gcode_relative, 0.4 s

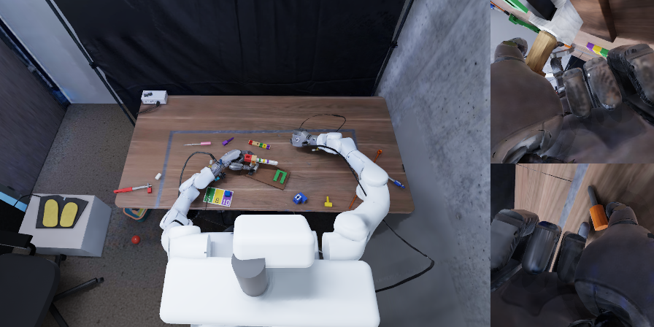R 697 -234 17, 64 -25 -73, -41 -91 -6, 32, tips -53 -145 239, -50 -186 239, -25 -147 137, -3 -149 133, 15 -155 126. L 528 27 72, -14 -85 -51, 99 -16 0, 37, tips -74 144 228, -74 191 228, -35 153 129, -16 156 127, 5 164 120. Camera -160 41 1321, 48 2 -88, -1 -100 -2

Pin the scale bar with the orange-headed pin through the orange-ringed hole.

T1 G91 G1 X0.0 Y-0.3 Z-2.2 A0.0 B0.0 C0.3 S0.0
T1 M100 (thumb) 5.2 -9.3 -3.3
T1 M100 (index) 4.0 10.3 -3.0
T2 G91 G1 X-0.1 Y0.1 Z1.1 A0.0 B0.0 C0.0 S0.0
T2 M100 (thumb) 4.7 8.5 -2.3
T2 M100 (index) 4.0 -8.7 -1.8
